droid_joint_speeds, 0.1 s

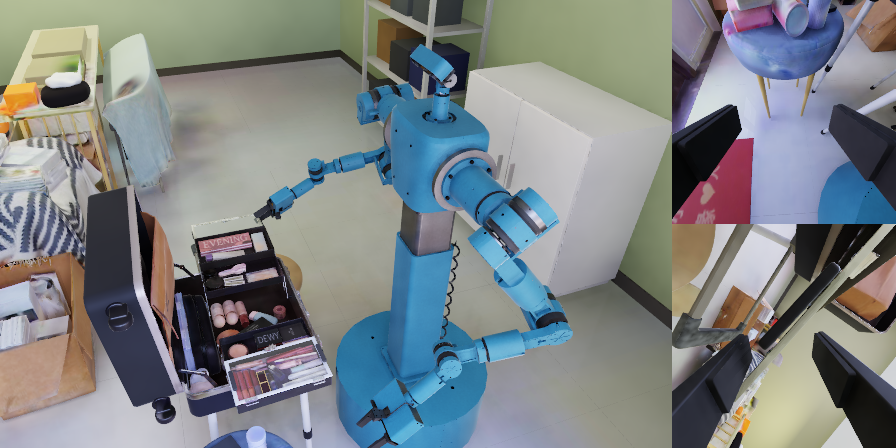R joints 84 -66 94 84 98 -24 -21, 442 -557 125, 91 29 -29, 7 58 81, 50. L joints -50 -92 104 -116 26 32 -20, 331 409 14, 74 -1 -67, -2 -100 0, 72. Torso joints 144. Base. Camera 663 1197 1284, -24 -79 -56, -95 30 0

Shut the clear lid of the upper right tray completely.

[-0.20, 0.35, -0.27, 0.55, -0.47, 0.42, 0.10, 0.40, 0.00, 0.00, 0.00, 0.00, 0.00, 0.00, 0.00, 0.00, 0.000, 0.000, 0.000, 0.00]
